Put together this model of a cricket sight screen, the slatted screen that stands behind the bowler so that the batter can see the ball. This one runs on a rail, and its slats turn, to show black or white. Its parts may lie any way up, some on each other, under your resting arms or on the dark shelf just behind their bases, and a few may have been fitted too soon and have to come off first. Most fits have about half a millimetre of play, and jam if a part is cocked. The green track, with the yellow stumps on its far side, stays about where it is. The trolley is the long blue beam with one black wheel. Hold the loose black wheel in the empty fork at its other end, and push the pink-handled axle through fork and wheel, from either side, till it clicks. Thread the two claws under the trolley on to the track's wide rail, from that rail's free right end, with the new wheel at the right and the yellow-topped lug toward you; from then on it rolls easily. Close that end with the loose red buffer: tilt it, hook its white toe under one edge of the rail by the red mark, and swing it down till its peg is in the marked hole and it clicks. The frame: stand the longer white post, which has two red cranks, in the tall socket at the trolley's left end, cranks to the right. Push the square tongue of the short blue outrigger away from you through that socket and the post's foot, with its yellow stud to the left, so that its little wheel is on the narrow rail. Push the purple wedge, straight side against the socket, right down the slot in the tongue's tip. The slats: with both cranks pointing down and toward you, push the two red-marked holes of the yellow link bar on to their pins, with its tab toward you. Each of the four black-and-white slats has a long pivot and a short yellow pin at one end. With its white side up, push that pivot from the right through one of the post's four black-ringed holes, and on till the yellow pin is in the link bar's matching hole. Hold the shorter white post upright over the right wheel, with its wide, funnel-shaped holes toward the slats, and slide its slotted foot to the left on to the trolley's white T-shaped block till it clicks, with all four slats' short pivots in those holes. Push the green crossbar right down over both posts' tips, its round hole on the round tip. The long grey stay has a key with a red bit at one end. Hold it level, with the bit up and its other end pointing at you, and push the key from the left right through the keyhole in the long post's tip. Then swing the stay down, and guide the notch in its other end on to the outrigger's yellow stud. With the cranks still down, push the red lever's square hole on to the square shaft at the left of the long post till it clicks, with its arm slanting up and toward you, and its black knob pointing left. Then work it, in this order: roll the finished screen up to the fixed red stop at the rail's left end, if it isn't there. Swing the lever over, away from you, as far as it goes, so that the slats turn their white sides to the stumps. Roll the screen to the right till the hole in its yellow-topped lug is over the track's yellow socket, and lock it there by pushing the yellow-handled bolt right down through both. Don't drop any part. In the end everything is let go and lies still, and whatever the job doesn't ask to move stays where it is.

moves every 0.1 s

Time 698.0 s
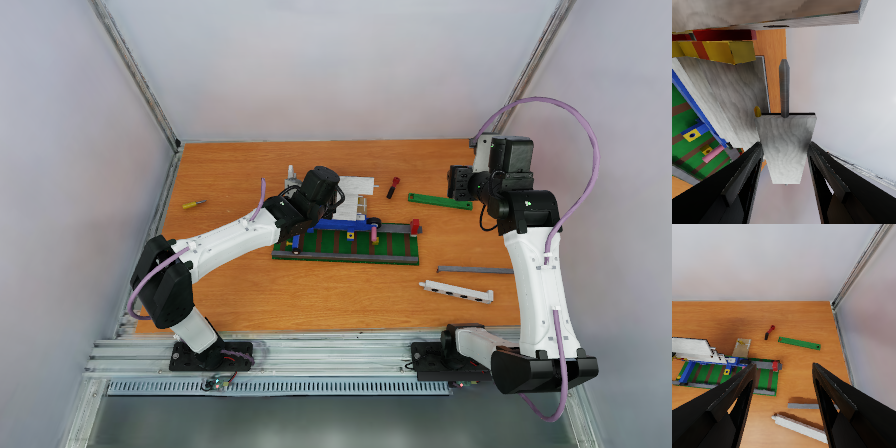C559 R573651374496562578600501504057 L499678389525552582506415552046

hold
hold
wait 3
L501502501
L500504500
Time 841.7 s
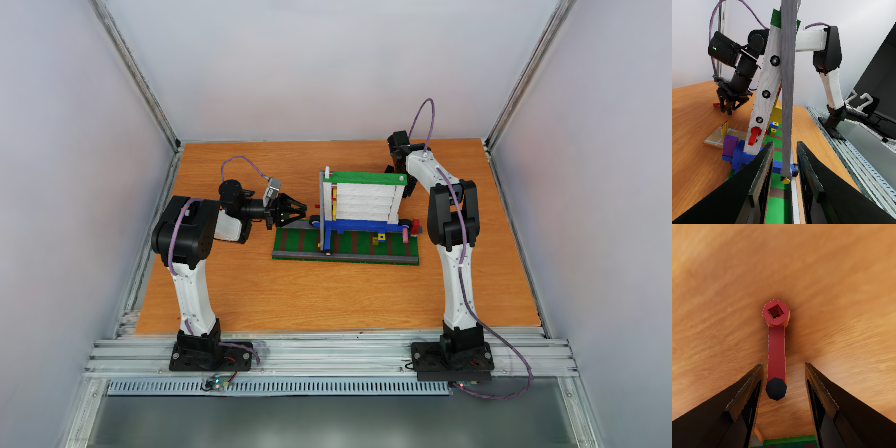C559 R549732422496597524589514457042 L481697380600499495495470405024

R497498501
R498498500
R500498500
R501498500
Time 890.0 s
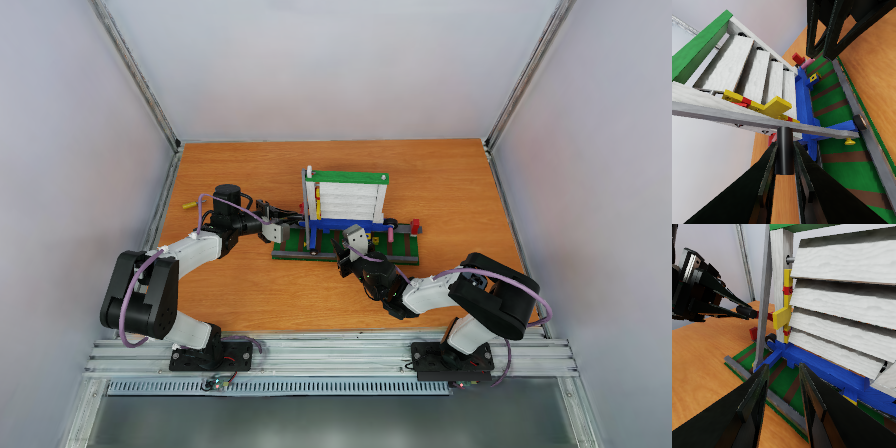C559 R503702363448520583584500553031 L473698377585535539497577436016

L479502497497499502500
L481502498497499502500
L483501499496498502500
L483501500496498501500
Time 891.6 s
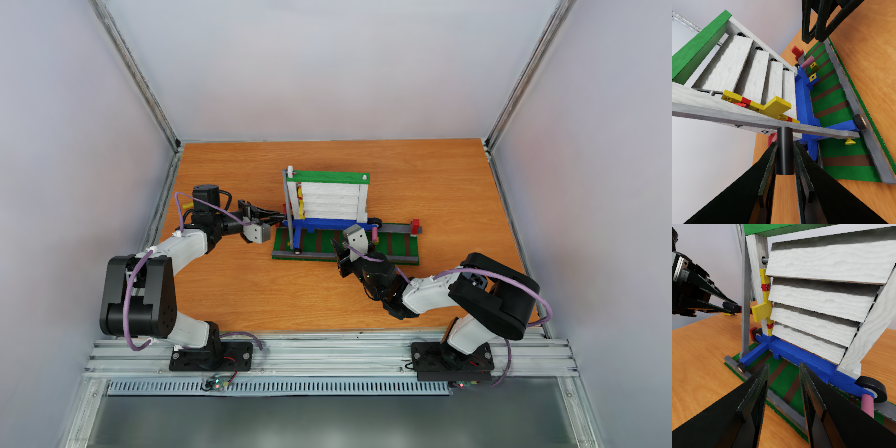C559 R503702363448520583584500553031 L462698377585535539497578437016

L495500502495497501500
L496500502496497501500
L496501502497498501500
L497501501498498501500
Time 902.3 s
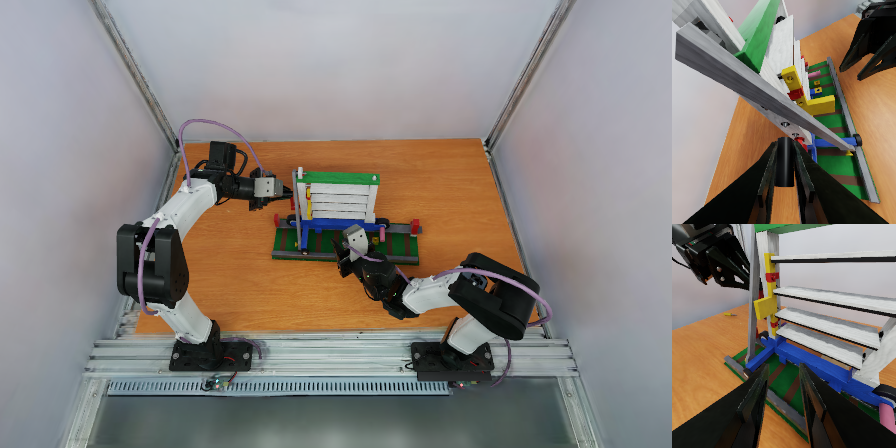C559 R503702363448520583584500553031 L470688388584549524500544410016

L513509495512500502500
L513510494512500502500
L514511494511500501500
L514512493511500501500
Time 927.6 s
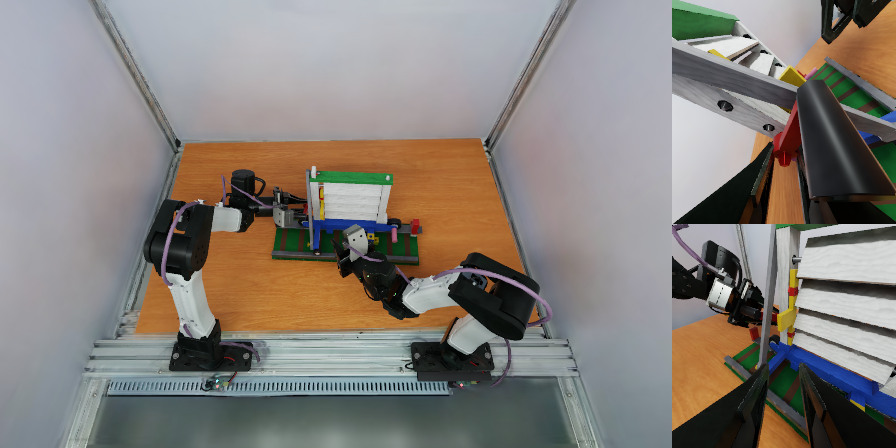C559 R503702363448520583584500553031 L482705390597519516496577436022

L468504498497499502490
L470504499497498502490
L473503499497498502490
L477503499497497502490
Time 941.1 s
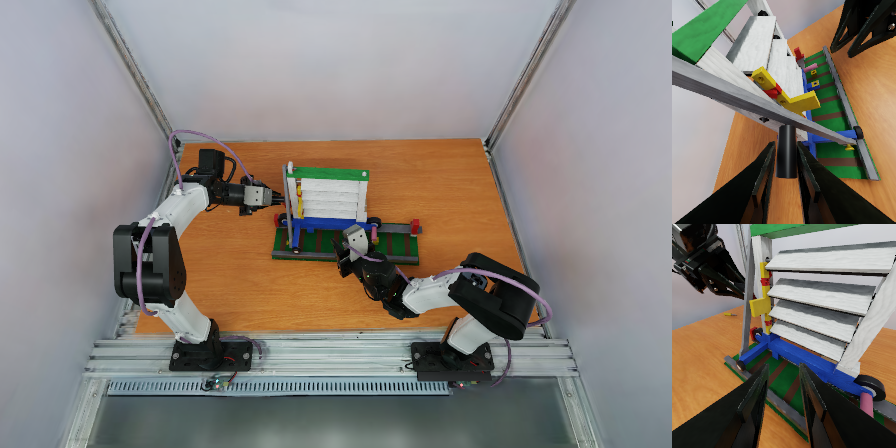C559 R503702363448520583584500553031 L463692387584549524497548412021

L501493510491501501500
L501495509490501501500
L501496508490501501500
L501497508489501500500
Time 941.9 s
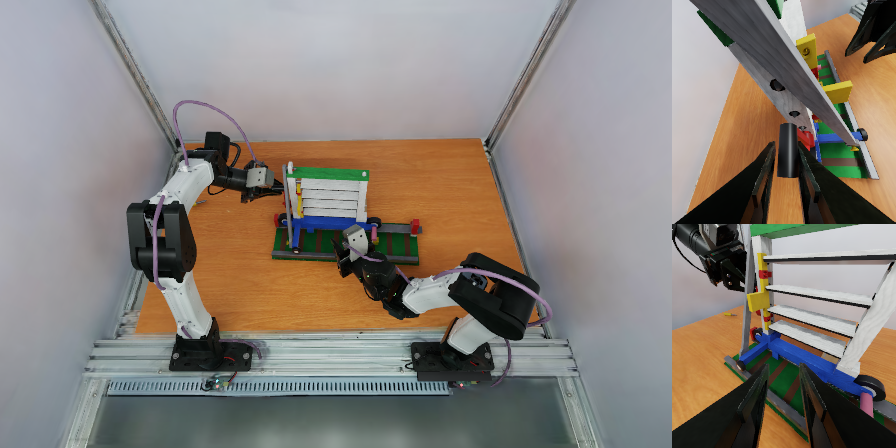C559 R503702363448520583584500553031 L463692395584553515497532405021

L501500507489501501500
L501501506488501501500
L501502506488501500500
L501503505488501500500
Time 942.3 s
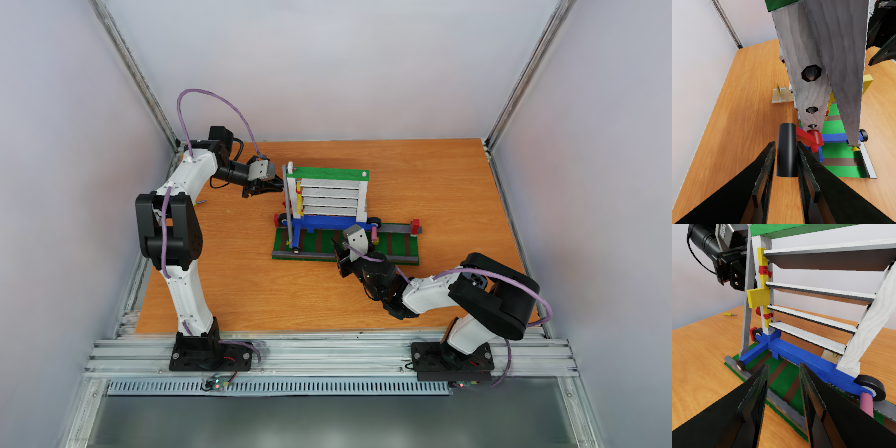C559 R503702363448520583584500553031 L463694399583555509496522402021

L501504505489501500500
L501504504489501500500
L501503504490501500500
L501503502491501500500
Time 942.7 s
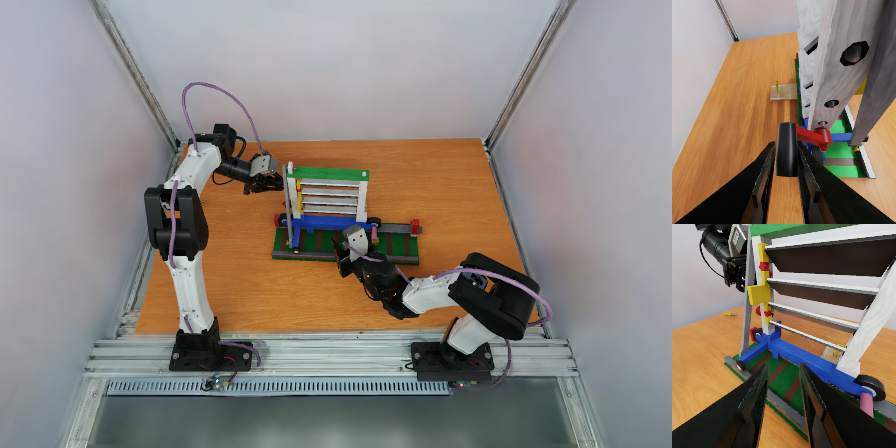C559 R503702363448520583584500553031 L464697403583556504496513401021

L501502501491501500500
L501501499492501500500
L501501499492501500500
L501502500493501500500
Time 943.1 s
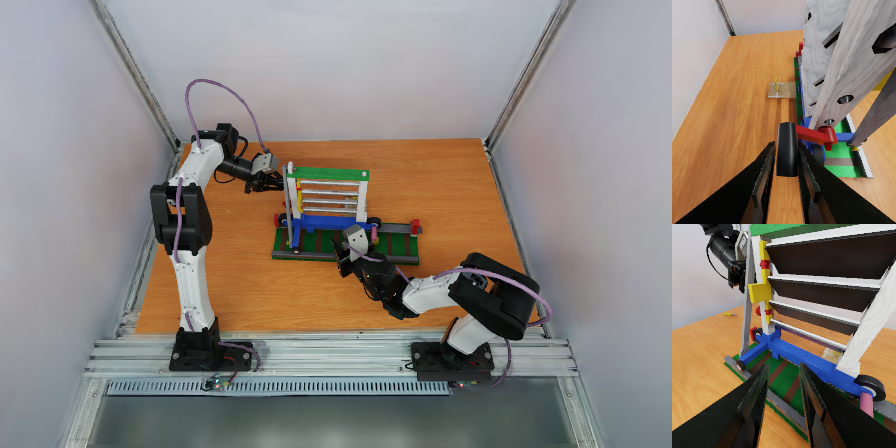C559 R503702363448520583584500553031 L464699404583556500496506400021

L501502501494501500500
L501501501495501499500
L501499499497501499500
L501496498
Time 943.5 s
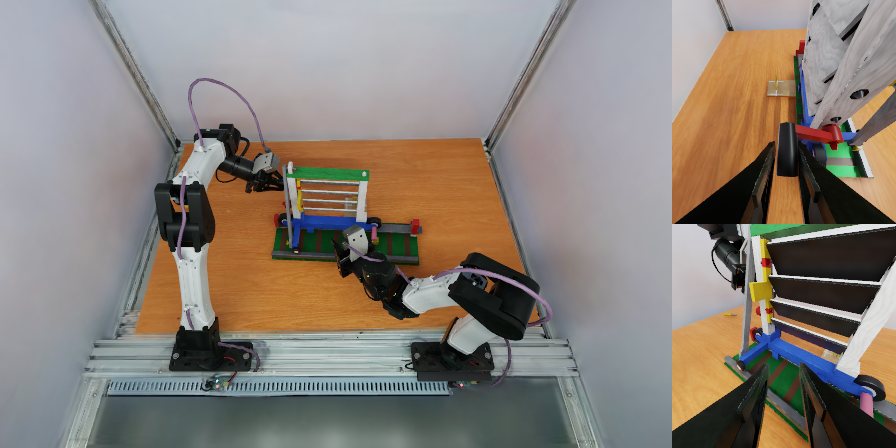C559 R503702363448520583584500553031 L464701405583556498496503400021

L501495497
L501494497
L501495497
L501495498
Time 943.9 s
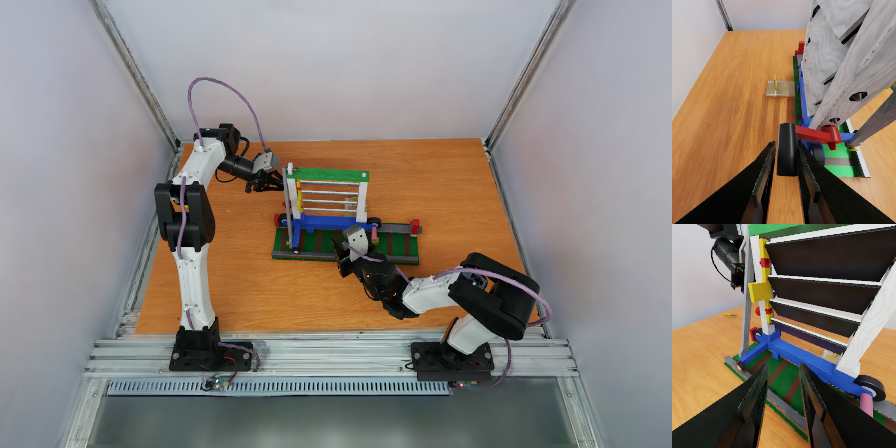C559 R503702363448520583584500553031 L464700404583556498496502400021

L501496499
L501498499
hold
hold
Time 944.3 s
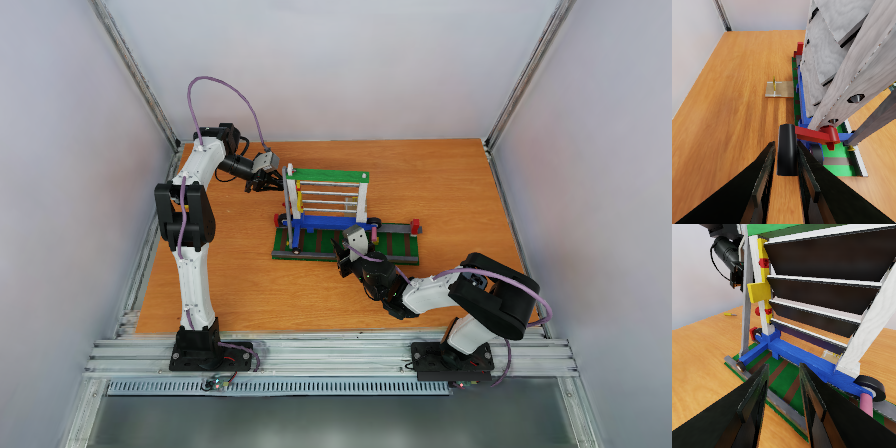C559 R503702363448520583584500553031 L464699404583556497495501400021

hold
hold
L501499500500500499495
L501499500500500499495
L501499500500500499495
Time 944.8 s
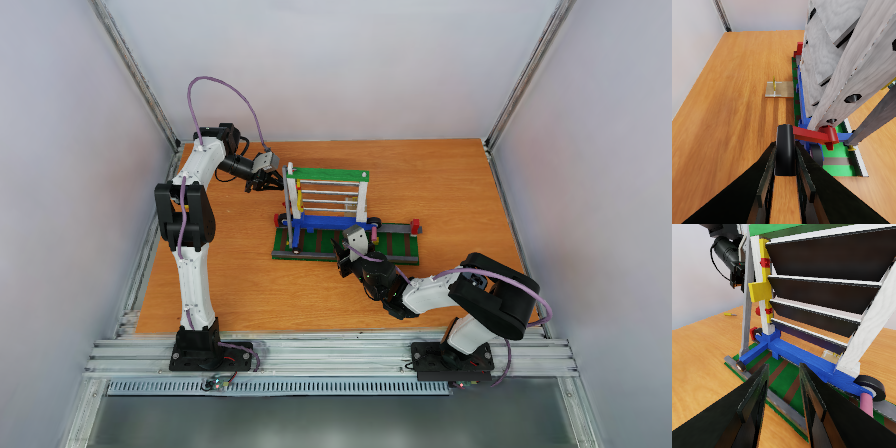C559 R503702363448520583584500553031 L464699404583556497495502400017

L500499500500500499495
L500499500500500499495
L500499500500500499495
L500499500499500500508
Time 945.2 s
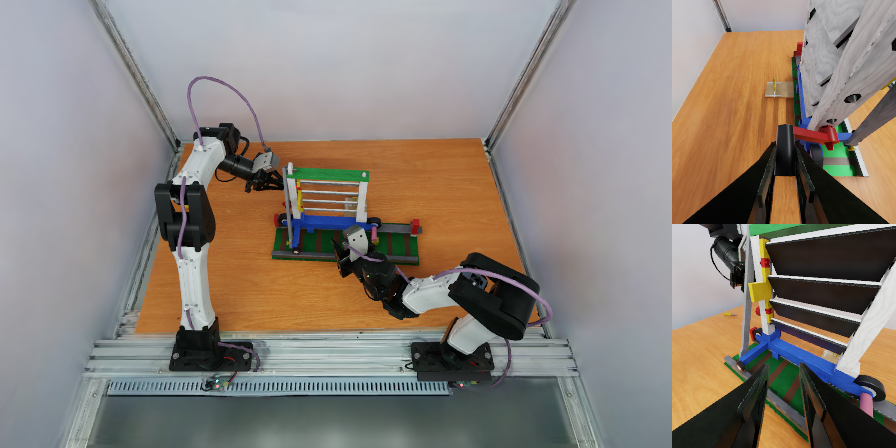C559 R503702363448520583584500553031 L464699404583556497495502400017

hold
hold
hold
hold
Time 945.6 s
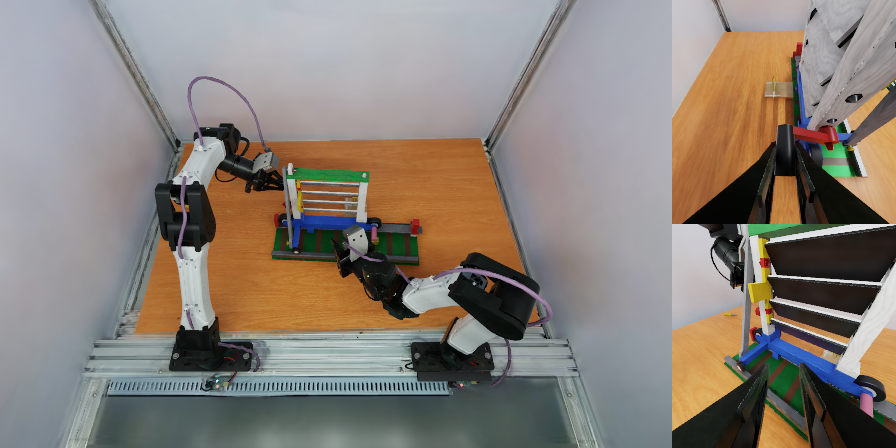C559 R503702363448520583584500553031 L464699404583556496495501400017

L500500500499500500500
L500502499498500500500
L500503499497500500500
L500505499496500500500
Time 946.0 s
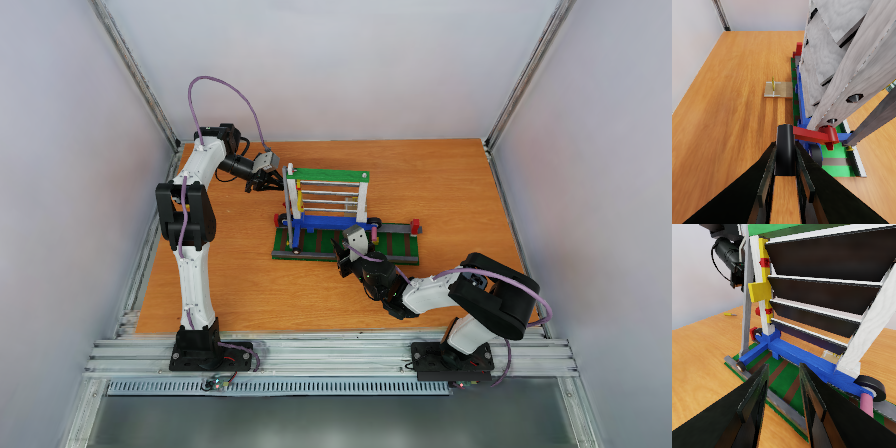C559 R503702363448520583584500553031 L464700404583556496495500400017

L500506500496500500500
L500506500497500500500
L500506500
L499505500
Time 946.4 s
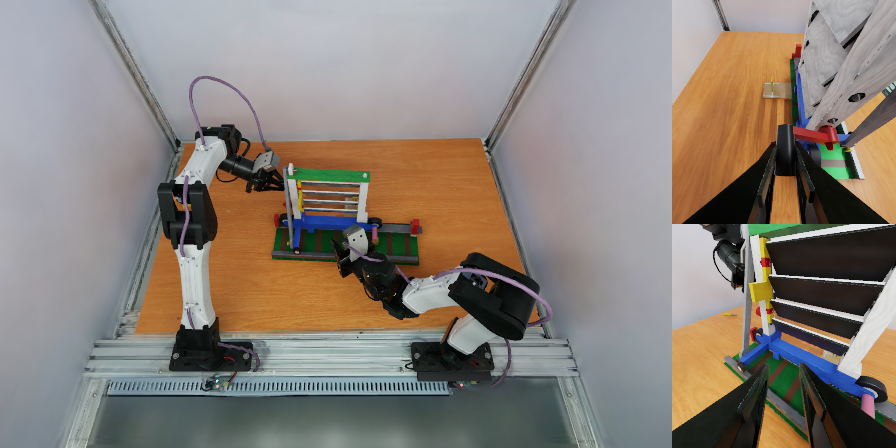C559 R503702363448520583584500553031 L464700404584555494495497400017

L499505500
L499505500
L499505500
L499505500
L499505500
L499505500
L499504500
L499505500
L499505500
L499504500
L499504500
L507504501
L514504503500499501500
L521503502
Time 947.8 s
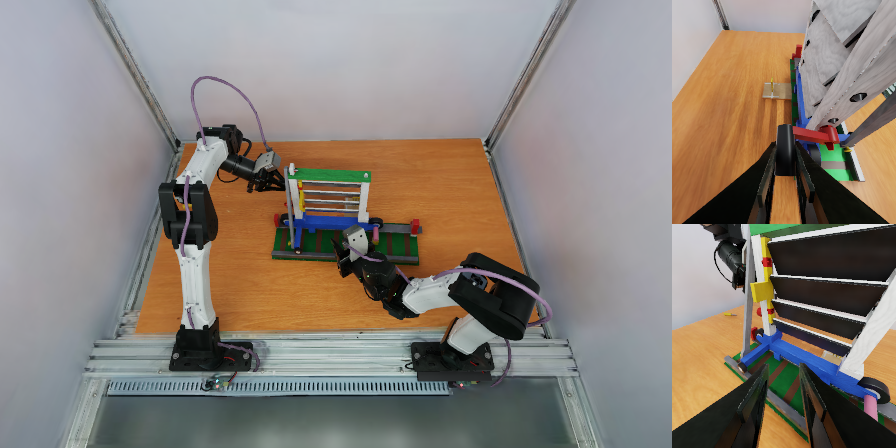C559 R503702363448520583584500553031 L465700404584555494495496400017

L526502500
L525500498
L530500496
L529500496
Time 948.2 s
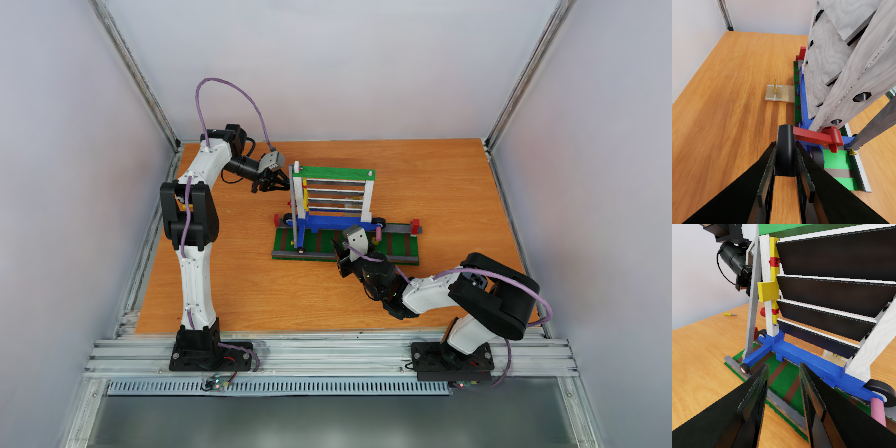C559 R503702363448520583584500553031 L468701405584554496498496400017

L534499494
L538499493501503501500
L541499492501504500500
L541499492501505500500
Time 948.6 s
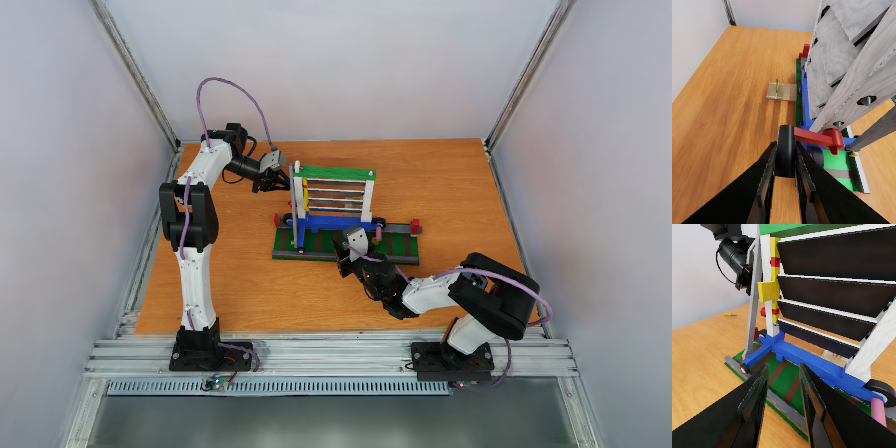C559 R503702363448520583584500553031 L468701405582557498501495400017

L543499491501506499500
L545499490501506498500
L546499490501506498500
L546499489500506498500
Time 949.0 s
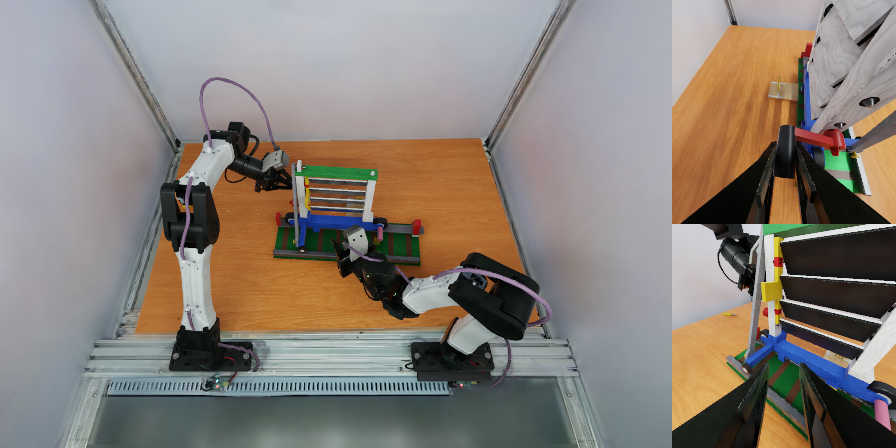C559 R503702363448520583584500553031 L469701406582557499502496400018

L546499487500507498500
L546499486499507498500
L544499485499507498500
L542499484498507498500
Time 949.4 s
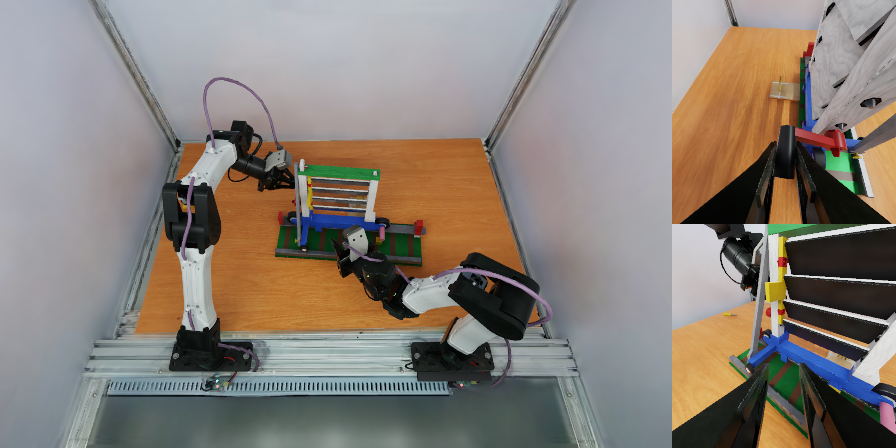C559 R503702363448520583584500553031 L471701407582557500502498400018

L541499484498507497500
L540499483498507497500
L540499483498507497500
L540499483498507497500
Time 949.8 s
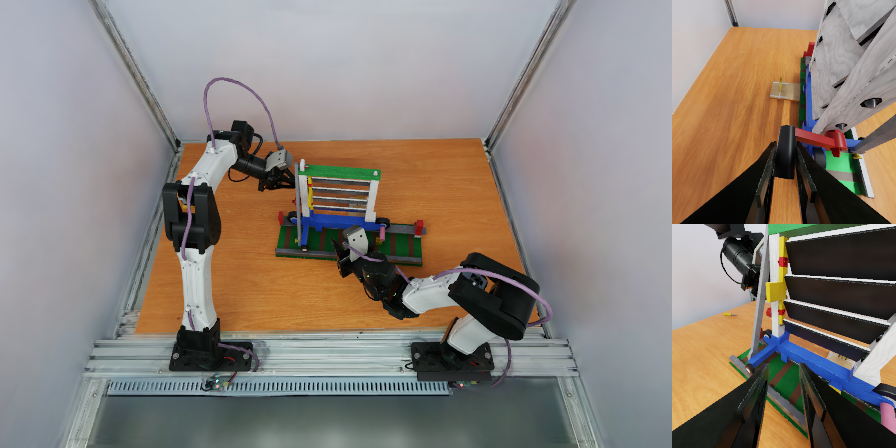C559 R503702363448520583584500553031 L472701407582558501502498400018

L540499483497507497500
L540499483497507497500
L540499483497507497500
L540499483497507497500
L540499483497507497500
L540499483497507497500
L540499483498507497500
L500500500500500500500
hold
L502500499
L503500499
L503500499500500500538
L503500499500500500538
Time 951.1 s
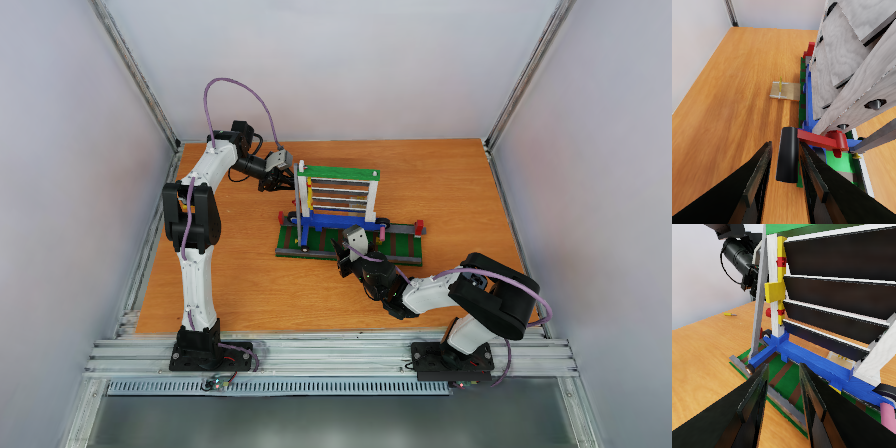C559 R503702363448520583584500553031 L472701407582557501502499400041

L503500499500500500527
L502498499
L501497499
L500497499
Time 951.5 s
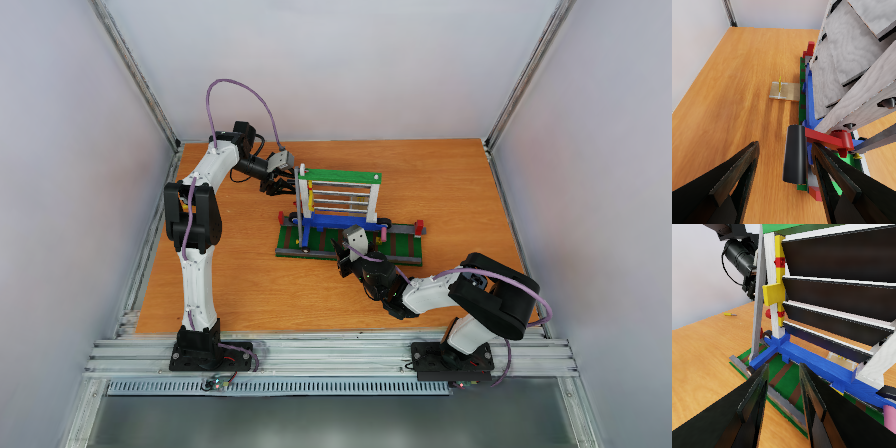C559 R503702363448520583584500553031 L473702407582557500501499400055

L499497499
L499497499
L499497500
L499496500
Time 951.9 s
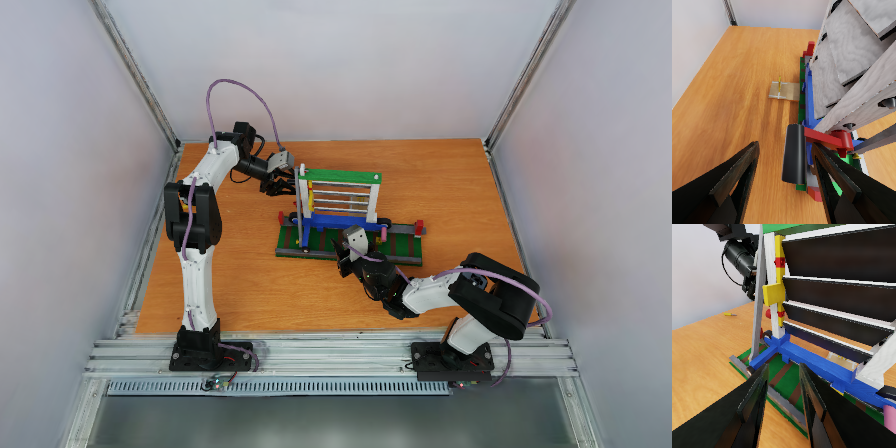C559 R503702363448520583584500553031 L473702407582558500502498400055

L499496500
L499496501
L499496501
L499496501
L500496501
L500496501
L500496501
L499496501
L500497500
L500497500
L500497501
L499497500
R504504501497496493500 L491492497499501500500
R509508502494492486500 L482487494498501500500
R522509506492491482500 L477481494
R533507510492490481500 L474480495498500500500
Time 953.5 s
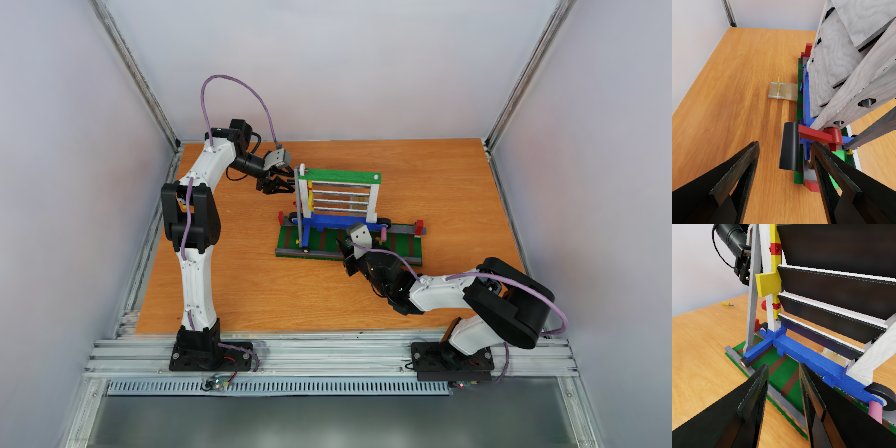C559 R506704364447527580583496556031 L471699406582558499501498400055

R527508507493491484500 L478485495
R528515501491489485500 L481489496496499500500
R528519496490488486500 L483492497495498500500
R530517495490488487500 L482492500495497501500
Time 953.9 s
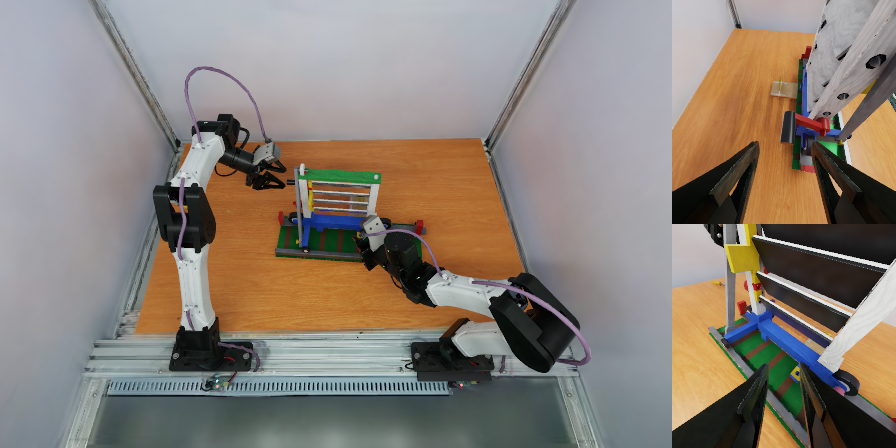C559 R520706368448540576579489560031 L464693406581558501504497400055

R535517491490489489500 L480497503492494502500
R534521484489488491500 L479503504488492503500
R533523481488488492500 L480510504485491503500
R535526476488489495500 L481517504481488503500
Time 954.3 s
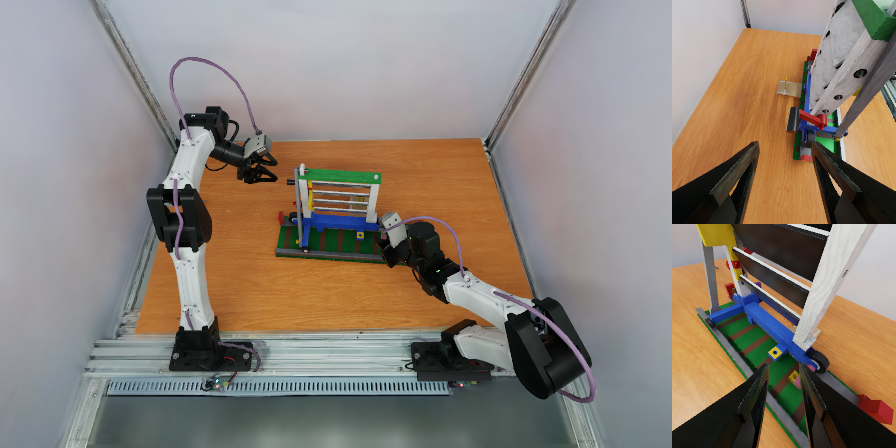C559 R532707368448548571576488563031 L459688408580560505510495401055

R534529471487489497500 L480523504479486503500
R531528470488490499500 L481524504479486503500
R528526470490492501500 L480524505478484503500
R527526471491493503500 L478525506476483504500
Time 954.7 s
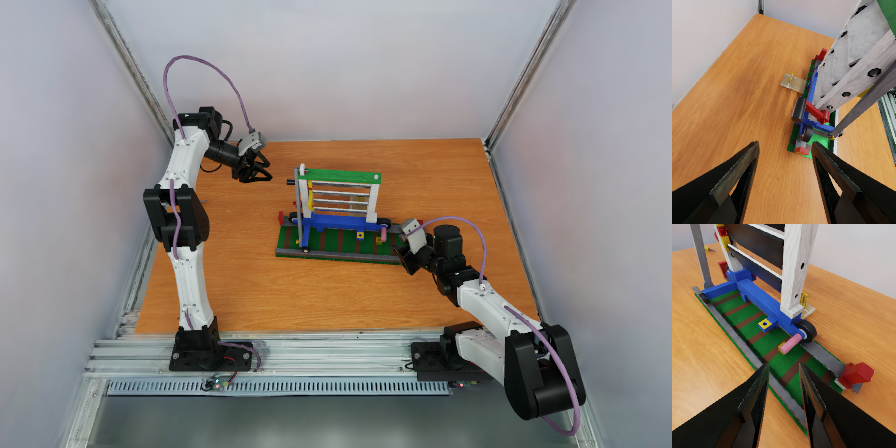C559 R544712364448554566575492565031 L455689409578562507522484404055

R520531471491494504500 L476525507474481504500
R512533473491494504500 L475525508474479504500
R499525478493493503500 L475526506473478504500
R494515484495493502500 L475526504473478504500
